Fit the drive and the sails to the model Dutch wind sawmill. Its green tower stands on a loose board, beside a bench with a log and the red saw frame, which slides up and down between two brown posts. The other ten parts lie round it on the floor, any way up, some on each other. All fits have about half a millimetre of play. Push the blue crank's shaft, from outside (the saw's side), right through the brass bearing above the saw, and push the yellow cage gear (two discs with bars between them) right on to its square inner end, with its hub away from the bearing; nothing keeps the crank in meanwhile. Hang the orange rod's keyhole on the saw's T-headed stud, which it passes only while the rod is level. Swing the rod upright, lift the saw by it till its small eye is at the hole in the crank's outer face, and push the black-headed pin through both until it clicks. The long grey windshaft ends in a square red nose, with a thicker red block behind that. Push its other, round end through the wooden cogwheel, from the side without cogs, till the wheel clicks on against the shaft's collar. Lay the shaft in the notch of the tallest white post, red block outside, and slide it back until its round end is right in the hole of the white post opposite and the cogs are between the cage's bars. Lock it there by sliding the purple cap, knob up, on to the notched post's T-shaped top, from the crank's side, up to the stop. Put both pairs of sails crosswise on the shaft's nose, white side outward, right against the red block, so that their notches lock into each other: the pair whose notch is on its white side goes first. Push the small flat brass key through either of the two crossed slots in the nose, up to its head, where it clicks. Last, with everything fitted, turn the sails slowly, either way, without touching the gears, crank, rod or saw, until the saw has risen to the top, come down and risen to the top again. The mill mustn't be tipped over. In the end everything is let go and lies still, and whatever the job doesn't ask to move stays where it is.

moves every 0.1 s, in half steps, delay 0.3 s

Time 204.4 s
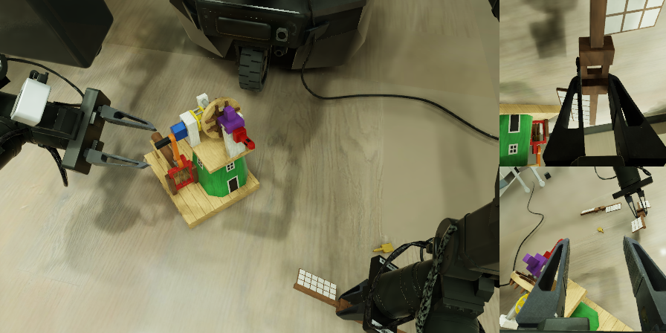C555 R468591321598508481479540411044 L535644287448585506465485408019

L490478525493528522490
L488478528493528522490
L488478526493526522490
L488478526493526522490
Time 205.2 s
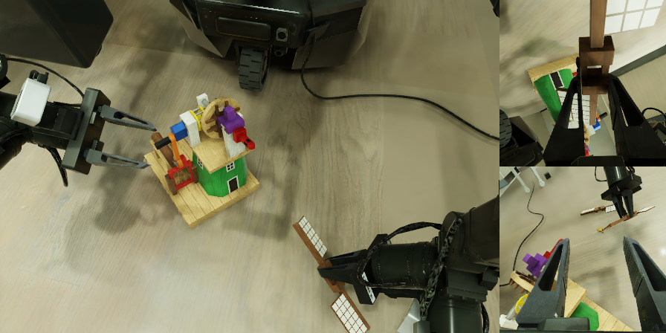C555 R468591321598508481479540411044 L528634300427564526439458433019

L484478527496528524490
L480476526496528524490
L480478526494526524490
L482478525494526524490
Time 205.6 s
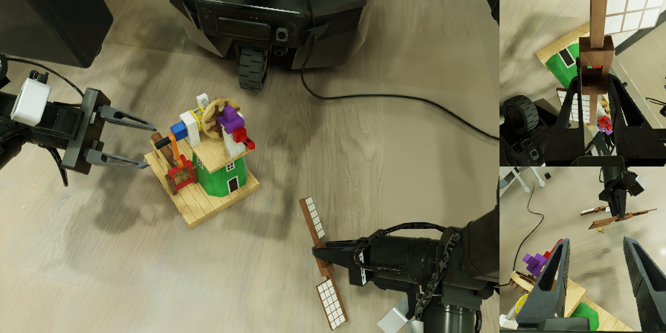C555 R468591321598508481479540411044 L525629307425553539435444449019

L482478527496526524490
L482478525496528524490
L482478527494528524490
L482480525494528524490
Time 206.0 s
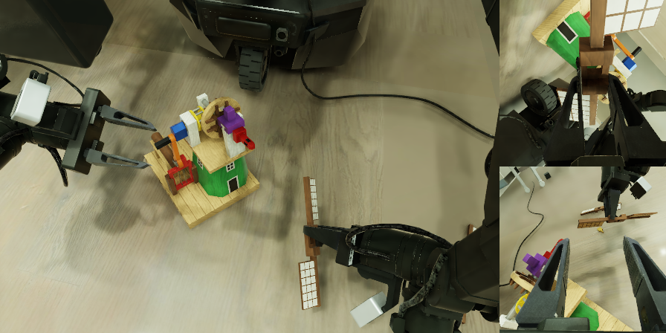C555 R468591321598508481479540411044 L522625312425543550437432463019

L482478527494528524490
L482478527494528524490
L482478527494528524490
L480478528494528524490
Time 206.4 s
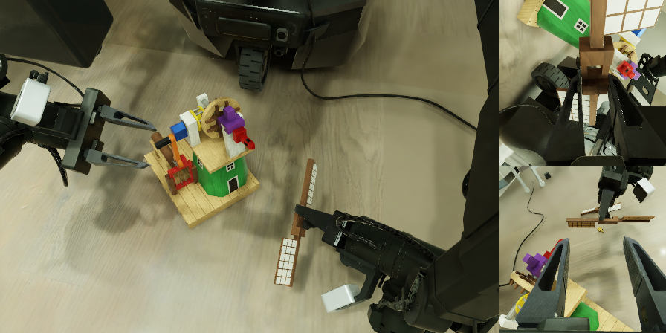C555 R468591321598508481479540411044 L519620318431532565445418482019

L480478528494528526490
L482476527494528526490
L482478527494528524490
L482478527494528524490
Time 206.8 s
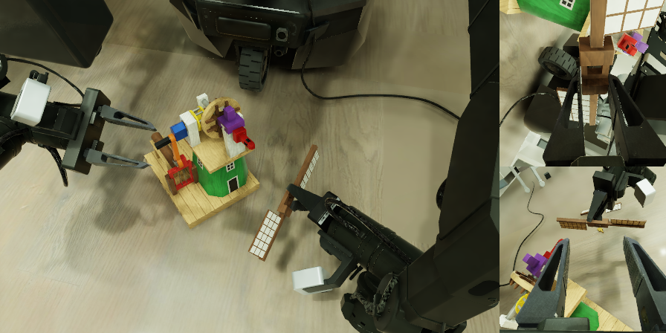C555 R468591321598508481479540411044 L516616324440525576457410495019

L480476528494528524490
L482476527494528524490
L486482520495520520490
L490490511499510513490
